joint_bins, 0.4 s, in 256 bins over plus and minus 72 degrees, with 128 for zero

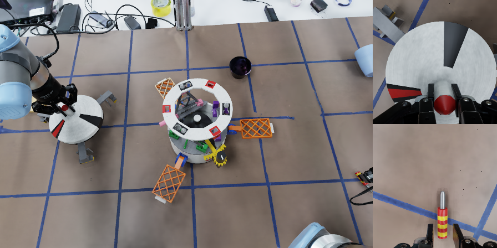R joints 40 -93 141 -139 -90 109, 319 -543 38, 0 0 -100, -36 93 0, 28. L joints -75 -103 -106 -60 90 -15, 553 390 133, 0 0 -100, 51 -86 0, 25. Camera 171 -8 803, 42 2 -91, -4 -100 -4

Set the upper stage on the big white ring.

128 128 128 128 128 128 82 128 128 128 128 128 128 1
